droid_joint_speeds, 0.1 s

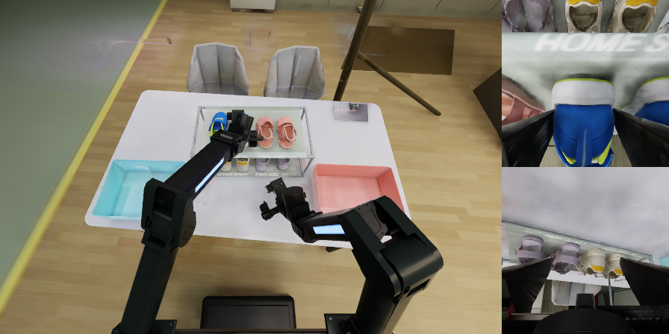R joints 22 117 41 30 0 -4, 383 -101 128, 58 26 -77, -40 92 1, 83. L joints -23 146 125 -26 -15 -17, 604 30 220, 65 -3 -76, 3 100 -1, 57. Camera 151 -1 859, 45 -1 -89, -2 -100 0

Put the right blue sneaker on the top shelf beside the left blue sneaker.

[0.00, 0.00, 0.00, 0.00, 0.00, 0.00, 0.00, 0.00, 0.00, 0.00, 0.00, 0.00, 0.00, 0.73]
